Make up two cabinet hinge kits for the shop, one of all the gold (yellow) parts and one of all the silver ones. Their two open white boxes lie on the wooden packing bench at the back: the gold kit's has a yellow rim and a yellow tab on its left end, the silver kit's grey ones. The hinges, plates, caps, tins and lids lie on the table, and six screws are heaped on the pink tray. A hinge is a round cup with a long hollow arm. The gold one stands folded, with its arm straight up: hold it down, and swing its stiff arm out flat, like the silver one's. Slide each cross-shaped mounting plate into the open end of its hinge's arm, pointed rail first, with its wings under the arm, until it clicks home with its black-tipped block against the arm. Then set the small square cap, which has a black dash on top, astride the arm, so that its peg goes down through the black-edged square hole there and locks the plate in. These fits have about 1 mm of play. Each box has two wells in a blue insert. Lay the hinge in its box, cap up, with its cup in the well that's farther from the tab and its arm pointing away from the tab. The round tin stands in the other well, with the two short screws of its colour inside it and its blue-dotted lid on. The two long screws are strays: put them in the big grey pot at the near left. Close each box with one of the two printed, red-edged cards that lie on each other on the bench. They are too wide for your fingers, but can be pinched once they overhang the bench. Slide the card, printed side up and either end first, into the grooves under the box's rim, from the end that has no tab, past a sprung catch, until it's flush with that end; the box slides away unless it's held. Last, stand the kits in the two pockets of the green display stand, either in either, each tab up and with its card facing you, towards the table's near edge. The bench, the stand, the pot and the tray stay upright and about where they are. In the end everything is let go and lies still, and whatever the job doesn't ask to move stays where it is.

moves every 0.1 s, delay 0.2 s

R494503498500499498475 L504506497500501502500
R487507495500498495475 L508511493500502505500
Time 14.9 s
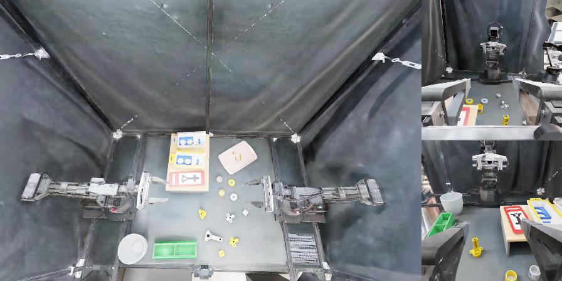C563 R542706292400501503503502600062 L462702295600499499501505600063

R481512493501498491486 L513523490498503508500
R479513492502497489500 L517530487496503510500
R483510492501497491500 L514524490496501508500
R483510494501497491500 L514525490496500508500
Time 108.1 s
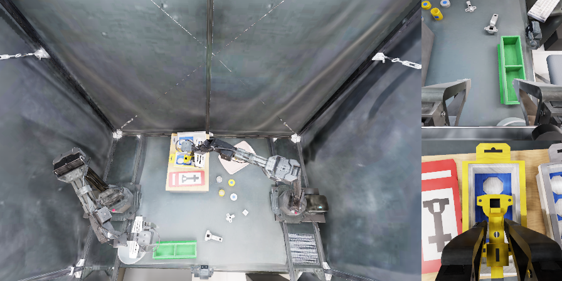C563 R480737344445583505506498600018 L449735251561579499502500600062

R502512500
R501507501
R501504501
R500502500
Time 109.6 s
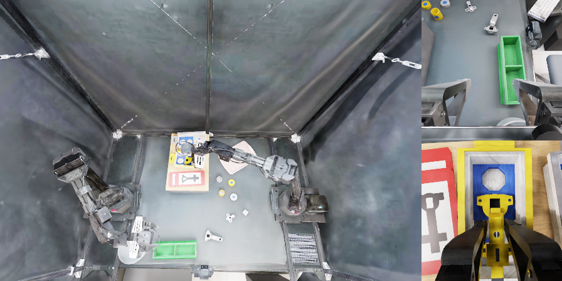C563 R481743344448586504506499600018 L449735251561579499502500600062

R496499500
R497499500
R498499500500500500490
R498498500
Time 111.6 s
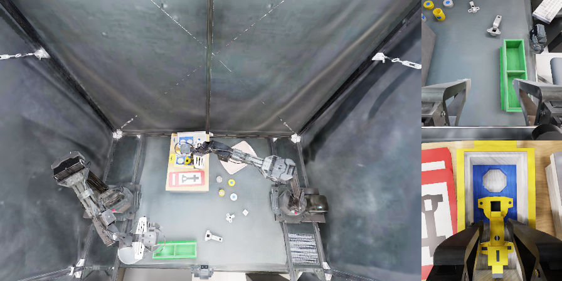C563 R480744344449586504506499600027 L455736251559581503498498600062

R501490501501500502500 L535513500500501505500
R500485501501500503500 L539515500499502505500
R501485501 L528510501498501503500
R502476501502500504500 L527510501498501502500
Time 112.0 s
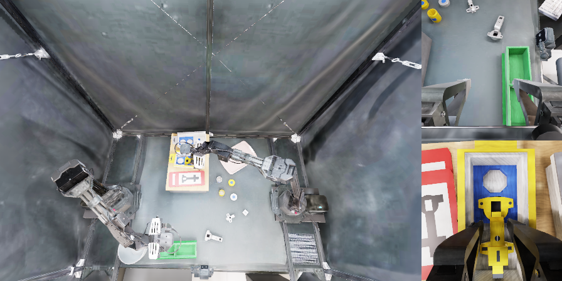C563 R480744344449586504506499600027 L466741251554584504498496600062

R502466501503500506500 L531512498498503502500
R502459501503500507500 L537515499498504502500
R502469501503500505500 L528509501497502501500
R505478498502499504500 L528510500497502500500
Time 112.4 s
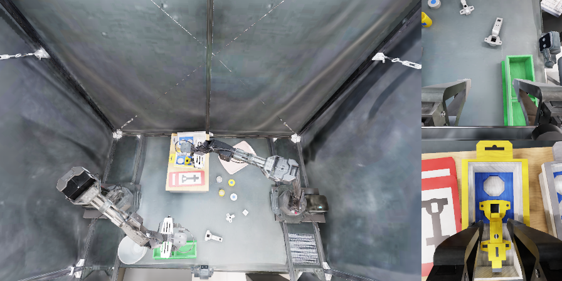C563 R480738344445583505506497600027 L476747251550586502502496600062

R507483495501499503500 L532513499497504500500
R509485492501499503500 L537516499497505500500
R507491494 L527509501497502499500
R514495484500498501500 L522507500497502499500
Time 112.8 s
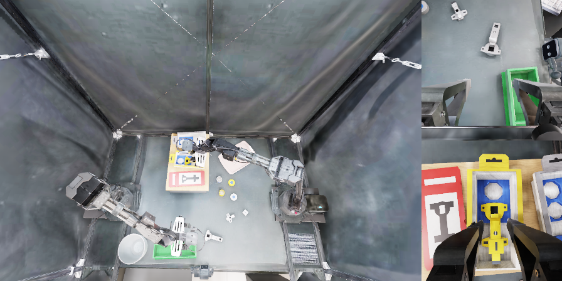C563 R480731343441581507506496600027 L486753251548587498508498600062

R523499475499497501500 L522508498498504499500
R522499475499496501500 L519506499498503499500
R523503473499496501506 L512501500
R526508472499497500506 L507495499498499498500
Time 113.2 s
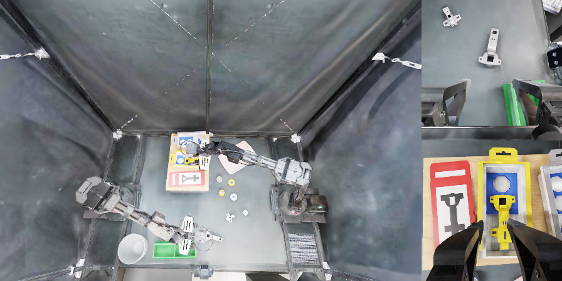C563 R485730338440580505504497600027 L494759251547588495512499599062

R529511469499497499500 L504494499498499498500
R520508478499497499500 L504493499
R520509479499497500500 L503493499
R524514476499497499500 L503494500
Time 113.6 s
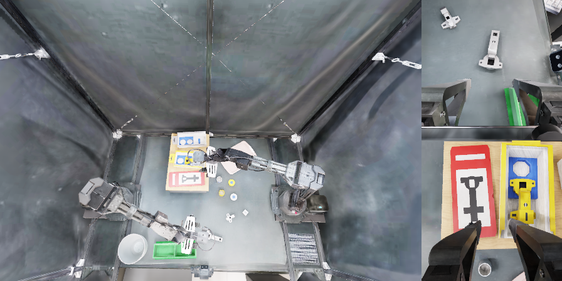C563 R493732329440580502500498600033 L496760251548588495513499599062

R528515471499496499500 L503494499
R519512478499497499500 L502495500
R520513479499497499500 L502495500
R524517476499496499500 L501496501
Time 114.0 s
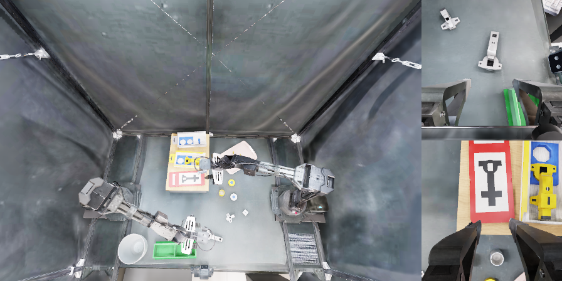C563 R500735320440580499497499600033 L496759251548588494513500599062

R528519471499495499500 L501496500
R520515480499497499500 L500497500
R520516479499497499500 L500498500
R524520477500496498500
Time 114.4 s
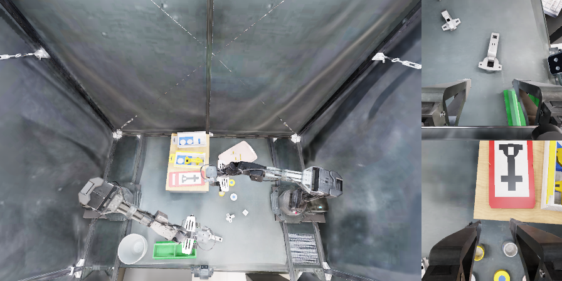C563 R507738312439579496492499600033 L496759251548587494512500599062

R528522471500495498500
R520518479500496498500
R520518480500496498500
R524522477500496498500
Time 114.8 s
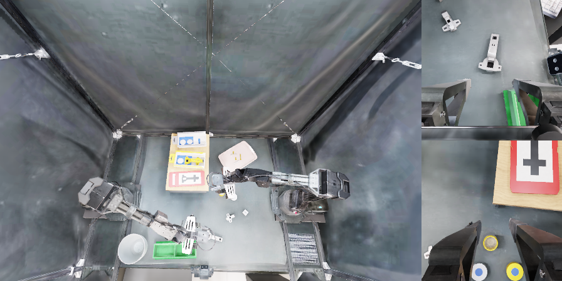C563 R514742305439579493488499599033 L496758251549587494512500599062

R529525472500495498500
R521519479500495498500
R521521481500495497500
R524524479500495497500
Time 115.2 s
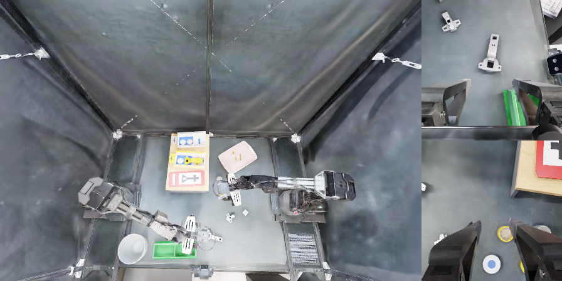C563 R521747297440579490483499599033 L496758251549587494512500599062

R529527473500494497500
R521521480500495497500
R521523481501495496500
R525527480501494495500
